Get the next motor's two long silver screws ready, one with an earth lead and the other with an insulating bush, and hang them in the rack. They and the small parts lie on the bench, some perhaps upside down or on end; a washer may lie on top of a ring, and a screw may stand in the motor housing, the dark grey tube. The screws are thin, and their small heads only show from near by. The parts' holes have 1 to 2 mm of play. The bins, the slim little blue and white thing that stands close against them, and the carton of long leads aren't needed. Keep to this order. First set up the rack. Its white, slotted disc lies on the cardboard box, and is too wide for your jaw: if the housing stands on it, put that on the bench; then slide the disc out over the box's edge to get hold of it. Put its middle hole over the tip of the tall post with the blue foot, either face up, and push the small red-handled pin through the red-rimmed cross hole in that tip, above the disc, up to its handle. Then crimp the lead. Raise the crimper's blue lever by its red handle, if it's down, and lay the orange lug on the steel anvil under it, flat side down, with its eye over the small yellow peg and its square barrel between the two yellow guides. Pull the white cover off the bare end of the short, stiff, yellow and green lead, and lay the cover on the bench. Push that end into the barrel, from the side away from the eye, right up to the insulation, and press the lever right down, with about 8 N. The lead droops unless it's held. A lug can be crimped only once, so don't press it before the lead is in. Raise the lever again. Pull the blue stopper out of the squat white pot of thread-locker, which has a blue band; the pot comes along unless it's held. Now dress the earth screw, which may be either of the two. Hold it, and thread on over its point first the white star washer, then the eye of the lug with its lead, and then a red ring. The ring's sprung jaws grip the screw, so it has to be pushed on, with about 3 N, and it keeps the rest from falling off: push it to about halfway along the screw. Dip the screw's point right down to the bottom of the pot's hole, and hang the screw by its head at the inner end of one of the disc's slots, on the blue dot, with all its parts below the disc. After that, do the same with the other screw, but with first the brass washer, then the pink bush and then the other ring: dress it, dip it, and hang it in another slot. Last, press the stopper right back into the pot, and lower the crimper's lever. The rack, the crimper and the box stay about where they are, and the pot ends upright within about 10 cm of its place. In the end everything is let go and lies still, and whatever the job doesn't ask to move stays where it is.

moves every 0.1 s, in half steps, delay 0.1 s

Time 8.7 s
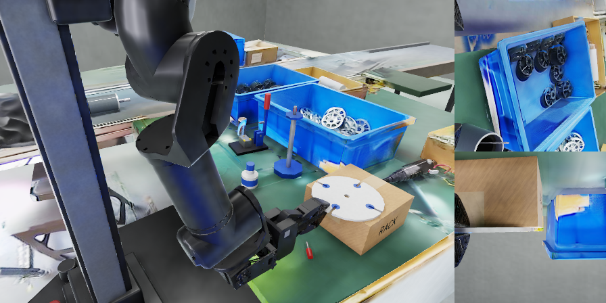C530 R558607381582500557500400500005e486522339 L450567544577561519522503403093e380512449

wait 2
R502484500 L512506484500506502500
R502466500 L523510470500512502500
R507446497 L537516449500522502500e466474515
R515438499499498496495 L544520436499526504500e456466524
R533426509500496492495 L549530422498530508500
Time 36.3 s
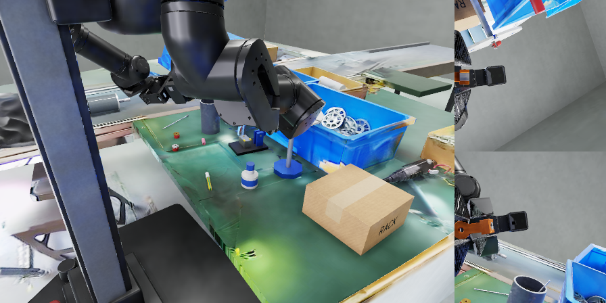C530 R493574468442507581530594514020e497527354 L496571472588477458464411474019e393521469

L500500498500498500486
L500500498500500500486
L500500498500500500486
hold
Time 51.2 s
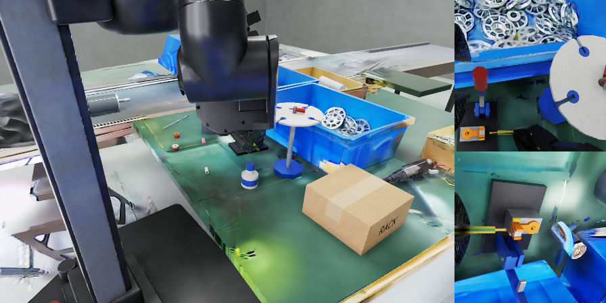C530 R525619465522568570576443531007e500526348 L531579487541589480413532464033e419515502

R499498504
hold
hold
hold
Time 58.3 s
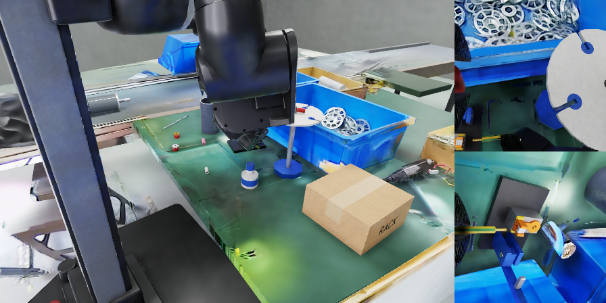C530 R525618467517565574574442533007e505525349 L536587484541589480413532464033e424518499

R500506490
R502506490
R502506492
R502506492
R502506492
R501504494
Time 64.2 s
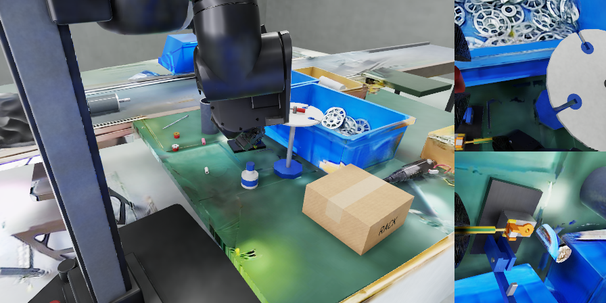C530 R523620470516565574576444533007e504526352 L536587485541589480413532464033e424518499

R501498504
R501498504
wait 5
R503500495
R504500489
R508500479
R507500475
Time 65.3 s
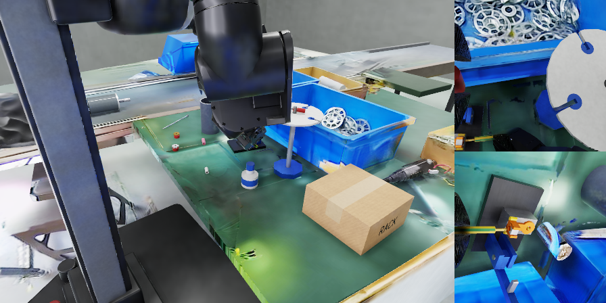C530 R524619470516565574575443533007e505526352 L536587485541589480413532464033e424518499

R507500477
R504498480
R502498488
R499502494
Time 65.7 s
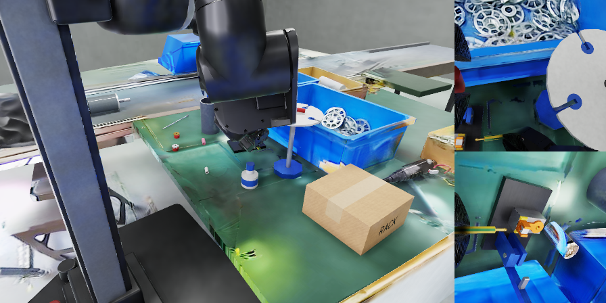C530 R525619467516565574575443533007e506525349 L536587485541589480413532464033e424518499

hold
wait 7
R493498505498508500493 L496500509500508500500
R488498510496514497494 L492500519500518500500
R476494519498514500494 L493502523502510500500
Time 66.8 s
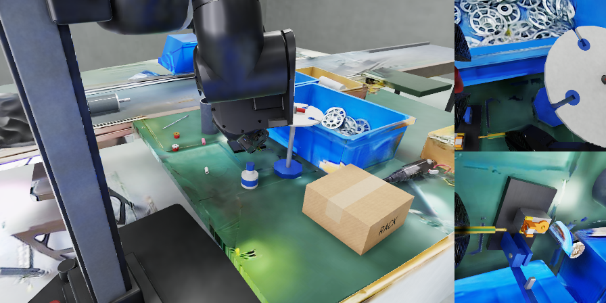C530 R525619466520566573576443531007e504525349 L535587484541588477411533468033e424517500

R478496518498512500493 L497502514
R487498516500506500493
R489498512
R499500506
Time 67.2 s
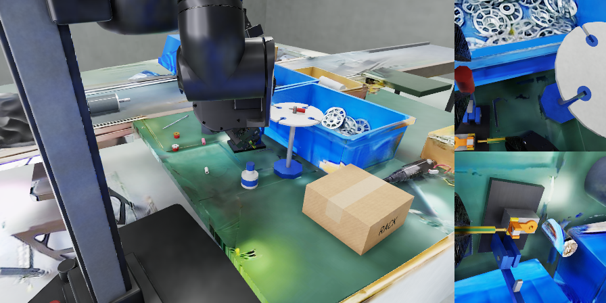C530 R522619469525566571578443526007e499526352 L535587487540589477410533470033e423516502

R499498504
R501498504
R501498504
R501498504
R499498504
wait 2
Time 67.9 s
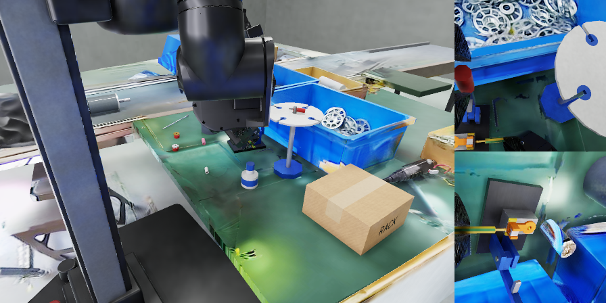C530 R522619469524566571578443526007e499527352 L535587487540589477410533470033e423516502

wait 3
R502500502
R501500504
R499498504
R497500504
R497500505
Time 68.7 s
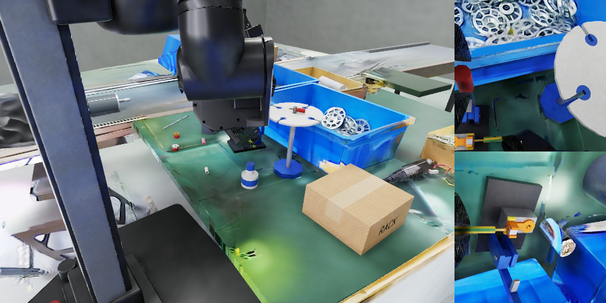C530 R522619470525566571578443526007e499527353 L535587487540589477410533470033e423516502

R497500505e513500505
R499500504e516500503
hold
hold
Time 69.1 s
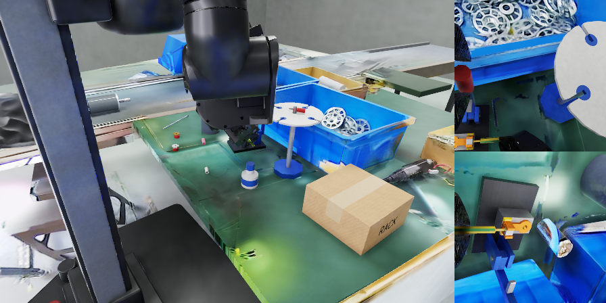C530 R521619471525566571578443526007e500527354 L535587487540589477410533470033e423516502

hold
hold
hold
hold
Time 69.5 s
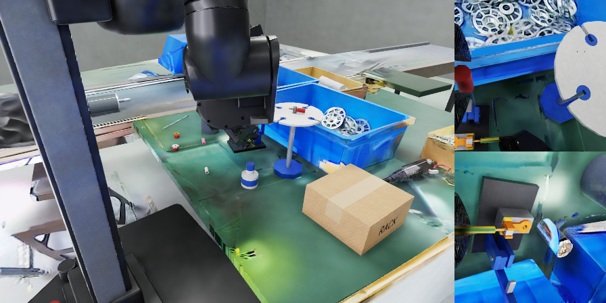C530 R522619471525566571578443527007e500527354 L535587487540589477410533470033e423516502

hold
R499500504
R496500507
R496502511
R493502513
R496500511
R496500509
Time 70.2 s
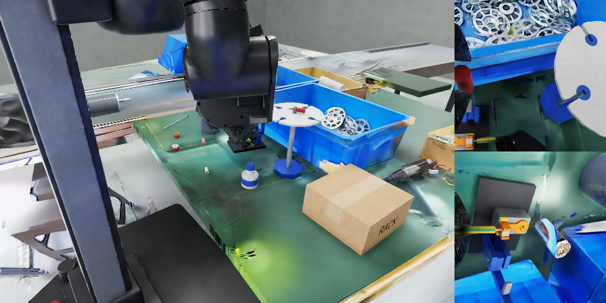C530 R521619473525566571578443526007e500527355 L535587487540589477410533470033e423516502

R496502507e513500507
R496502507e515500507
R499502504
hold
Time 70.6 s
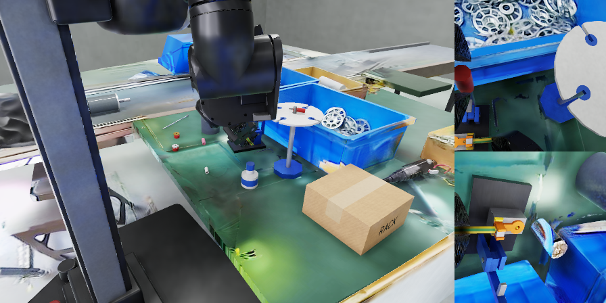C530 R521619474525566571578443526007e502527357 L535587487540589477410533470033e423516502

hold
hold
L487498495501502494500
L473496490505502487500
L453500490508500481500
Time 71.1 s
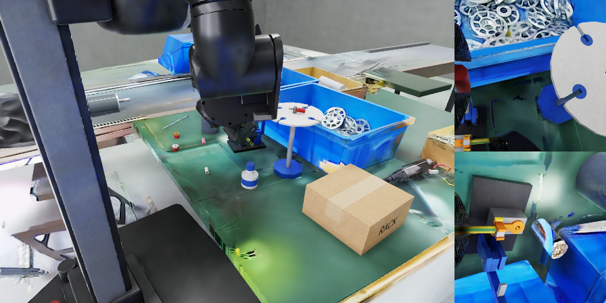C530 R521619474525566571578443526007e502527357 L534587486543587478411536471033e420516502

L444502486508500479500
L436510485506502479500
L434516484507502477500
L432524484508500479500
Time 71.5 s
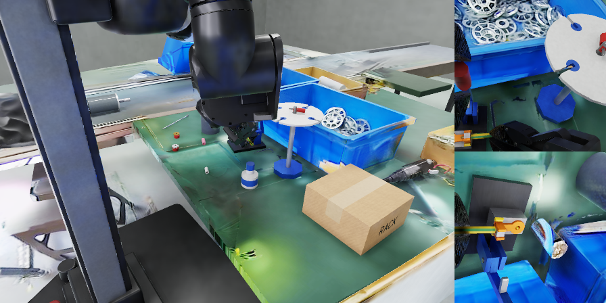C530 R521619474525566571578443526007e502527357 L526586483559579482420554474033e404513501

L432530484508500481500
L436536485508500481500
L436542485508500483500
L438550485507500485500
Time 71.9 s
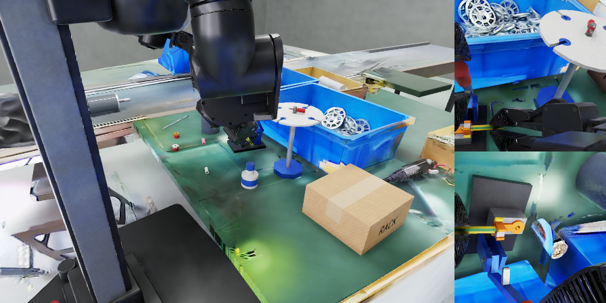C530 R521619474525566571578443526007e502527357 L517588480573567488432570477034e392508499

L438558485505502485500
L438566485505502485500
L435574486507500487495e483510466
L445576490506498489495e492520461
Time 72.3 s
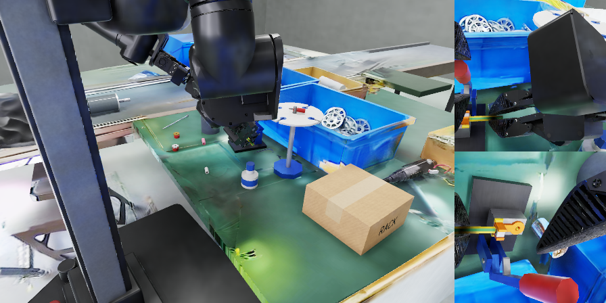C530 R521619474525566571578443526007e502527357 L510592477583555489444581481035e387506496

L500500500500500500500
L500500500500500500500
L549438520508500473500
L494512507
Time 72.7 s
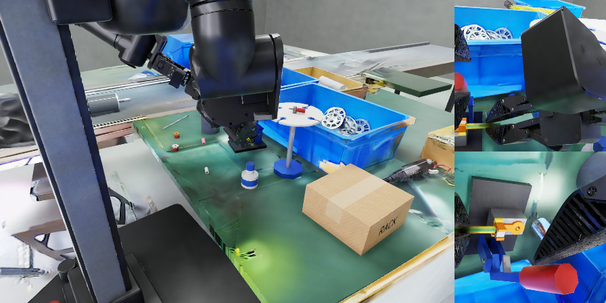C530 R521619474525566571578443526007e502527357 L511591478587548491451585483031e386507494

L498506500
L498502502
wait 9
L496506499
L490510498500500498500
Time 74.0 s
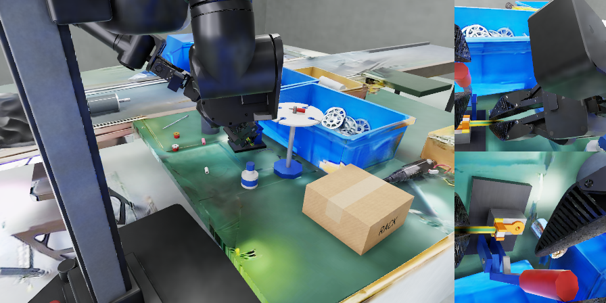C530 R521619474525566571578443526007e502527357 L511592478587548491451586484031e386508494

L485518495501500496500
L481524492
L479528492502500498500
L481526492
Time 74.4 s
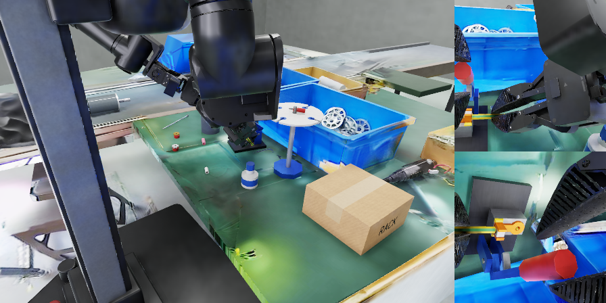C530 R521619474525566571578443526007e502527357 L508595478589546492454587484031e386508493

L482528490500500498500
L484526490
L485528493500500498500
L487526493501498496500
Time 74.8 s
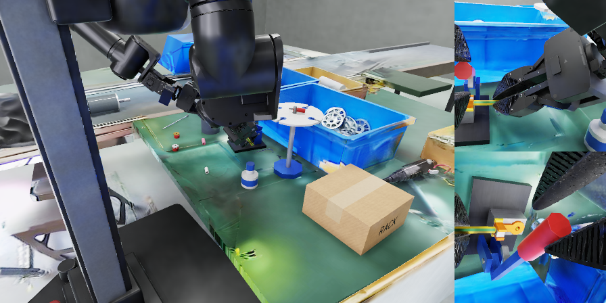C530 R521619474525566571578443526007e502527357 L504600477589544492455588485031e386509491

L489528494
L489528494502500498500
L493522496
L495520495
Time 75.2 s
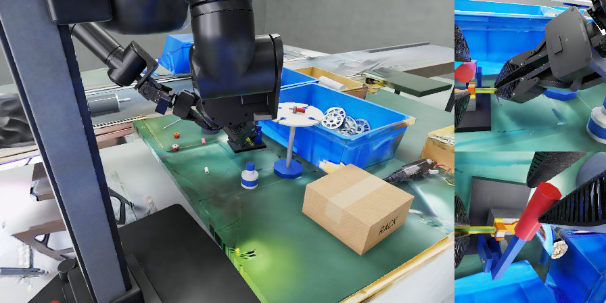C530 R521619474525566571578443526007e502527357 L502605477590543494457589486031e387511489

L499510496
L501504496
L503500496
L503500496
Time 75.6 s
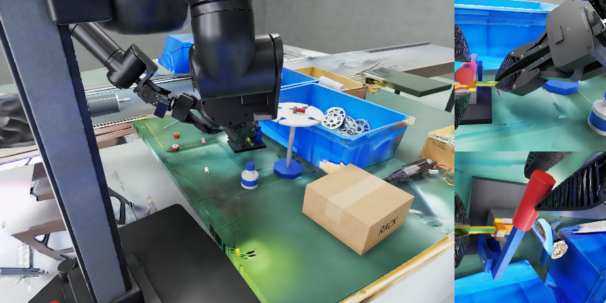C530 R521619474525566571578443526007e502527357 L501607477590543494457589486031e388512488

L503500496
L503500496
L503498496
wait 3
L500504498501498496500
L498510498502498492500
L493518496502498492500
L492520498503500495500
L492522498503500495500
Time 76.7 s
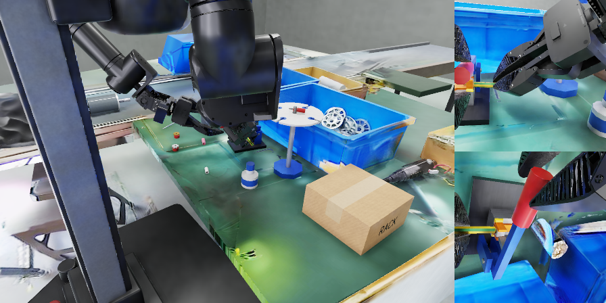C530 R521619474525566571578443526007e502527357 L501608476593538495462592487031e390514486

L494522499504500493500
L494522501501500494500
L494522501501500494500
L496520501
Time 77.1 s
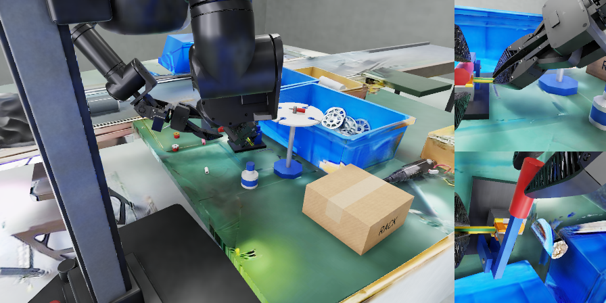C530 R521619474525566571578443526007e502527357 L500611475595532495468594488031e393517484

L496520501
L498516502
L498514502
L497510504
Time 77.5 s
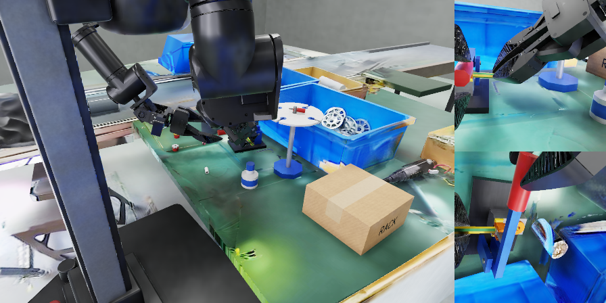C530 R521619474525566571578443526007e502527357 L500613475595531495469594489032e395519482

L497510504
L497508504
L497508504
L497508504
L497508504
L495508503
L497508504
L497508504
L497508504
L497508504
L495508503
L495508503
L497512504
L497514504
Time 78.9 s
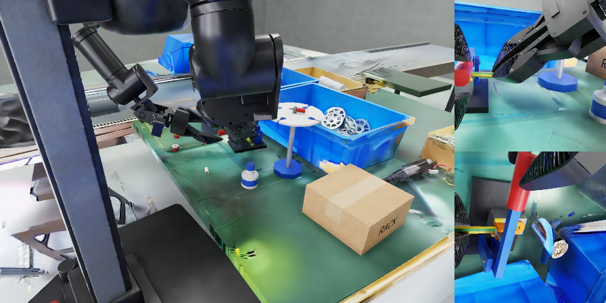C530 R521619474525566571578443526007e502527357 L500613475595530495469595489032e396519482

L495514503
L495512503
L495512505
L495512505
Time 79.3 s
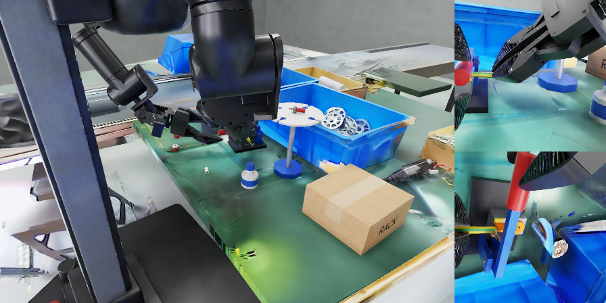C530 R521619474525566571578443526007e502527357 L501613475595530495470595489033e396519482

L495512503
L495512505
L495512505
L495512505
L495512505
L495512505
L495512505
L495512505
L495512503
R500500500502498500514 L495508505
R500500500502498500514 L495504505
R502498500500500500511 L495498505
R508496502 L495492505501498506500
R510496502 L497484505498500508500
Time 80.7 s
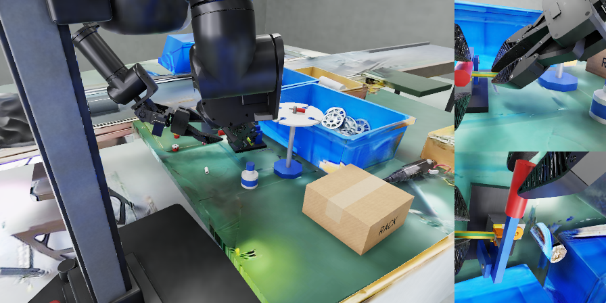C530 R519620474523566571578444527019e502527356 L501613475595531495469594489032e396519482

R510496502 L499478506496500507500
R508498502 L500476508498500510500
R506498501e514498501 L502474509498498510500
R504498501e516498501 L506470509496498511500
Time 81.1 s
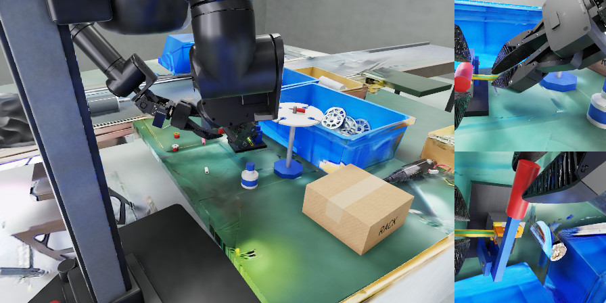C530 R520620474524566571578443527019e502527357 L501610475592538495462592487031e391515485

R506498501 L508470510496500511500
L512466511498500512500
L514466511497500514500
L518464512496500511500
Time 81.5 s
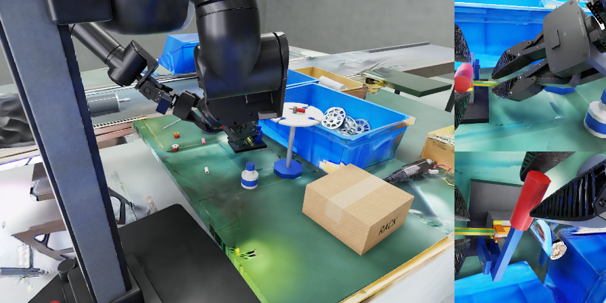C530 R520619474524566571578443527019e504527357 L502605476588548493452586484031e387511489

L518464512496500511500
L520466512495498513500
L522466513495498513500
L524468513498500512500
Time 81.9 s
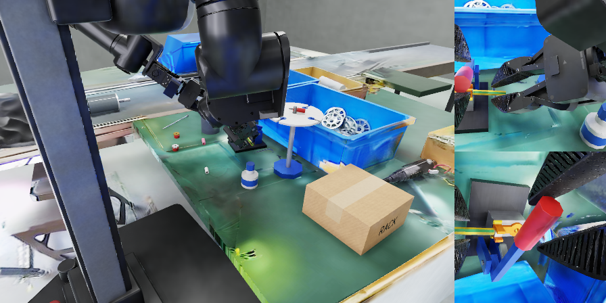C530 R520619474524566571578443527019e504527357 L505600477582557491443580481031e386508493

L526468514498500512500
Re514498501 L527470516496500511500
Re514498501 L529470516496500511500
L531472519497500514500
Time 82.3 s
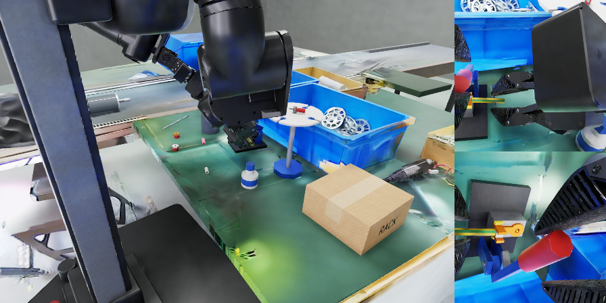C530 R521619474524566571578443526019e505527357 L509595478576564489435573478031e387507495

L531472517498498512500
L535472518496498511500e520514500
R496500499 L534476515495498513500
L539476516496498511500
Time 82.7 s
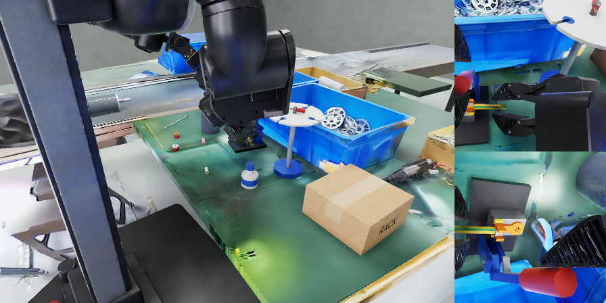C530 R521619474524566571578443527019e506527357 L513592480568572486427564476031e391509497

L538478516496498511500
L537482518496500511500
L537484518496500511500
L537488518498498512500
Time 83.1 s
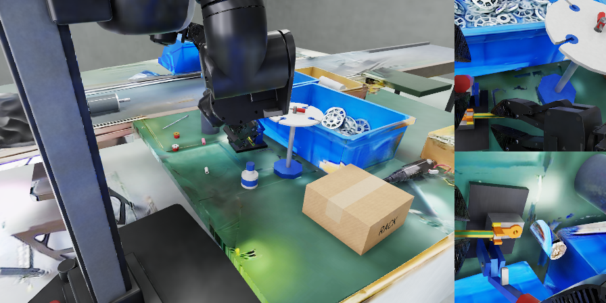C530 R520619474524566571578443527019e506527357 L520588482560578483421555474031e398512498

L536490516497498514500
Re512498502 L536492514495500513500
Re514498503 L538492514495500513500
L536496514495498513500
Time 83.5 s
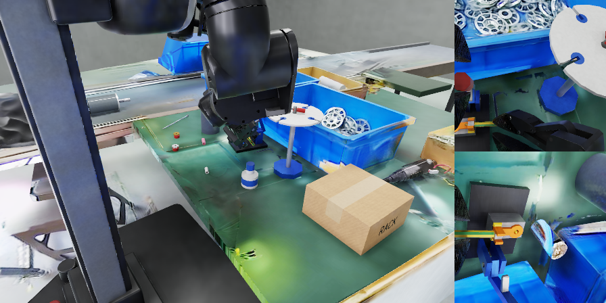C530 R520619474524566571578443527019e507526357 L526587484551584481415546472031e408515499

L536496514496498511500
L530498512496500509500
L525500509496500509500
L515500507
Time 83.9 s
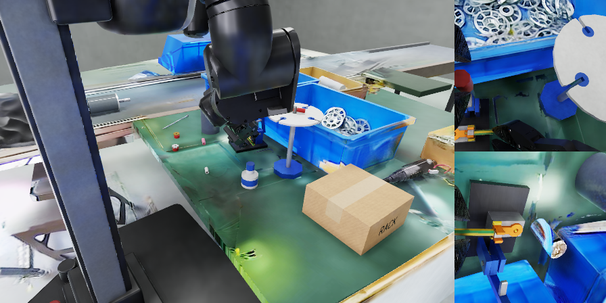C530 R521619474524566571578443527019e507526357 L531587486544587478412537471031e417517499

L507500504
hold
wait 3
R496492489 L493484505
R492482478 L486468509
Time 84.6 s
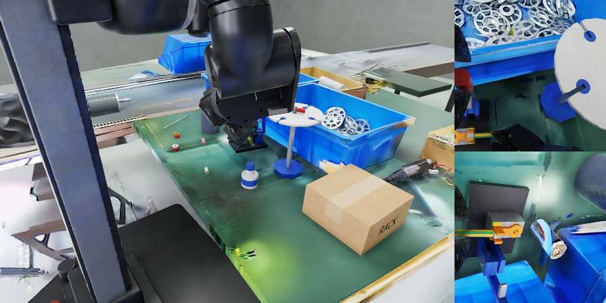C530 R521619474524566571578443527019e508526356 L533586487543588478411536470031e419517500

R475480462499498504500 L477456512496498497500
R463480453498494508500 L473454511493496494500
R453484443495490513500 L472466506482490490508
R445488439492488517500 L477476503473484484508
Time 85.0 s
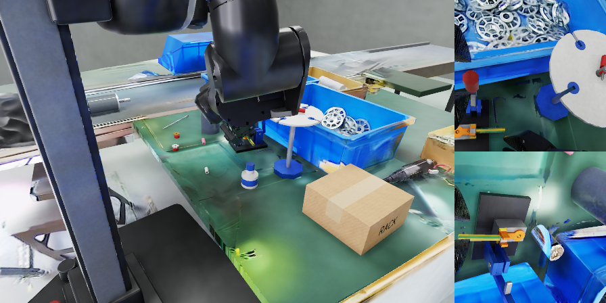C530 R516615467520567571579446529019e509524348 L529578487546585474413537466032e413515501

R438490426491482525507 L471494500465474482516
R435490413490478530507 L470504498459466481513
R452486398489474534511 L464526495456458485519
R463480394490470539508e549442431 L466540497457452489514
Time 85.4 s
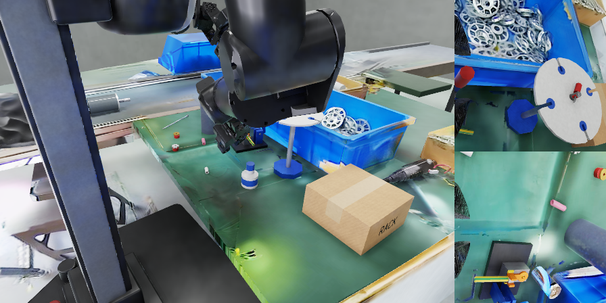C530 R504612451496574568582464544025e515517335 L526576486564568464428536441048e401515495

R503476398490468539511e558440447 L465552493462446496520
R526474403492470537508 L465556491465444501514e461520392
R565478432496474528508 L466564487468442508519e475520384
R582486450497476522500 L470568490471438512514
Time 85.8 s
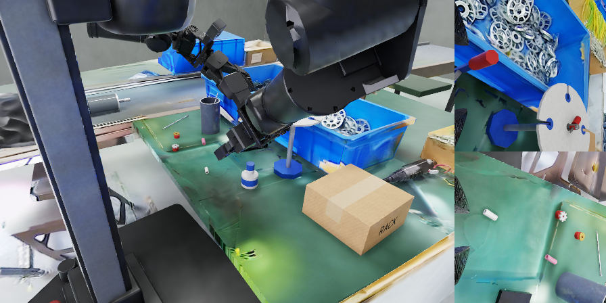C530 R501607431460571558576491564036e526507326 L520586485578558476458519411069e392518477

R587492477499482514500 L472572488476440517518
R584502491500488510500 L473576484479442522513
R561502503502492509500 L474582486484446527511
R548506504501496504500 L478586487488448530506e547516440
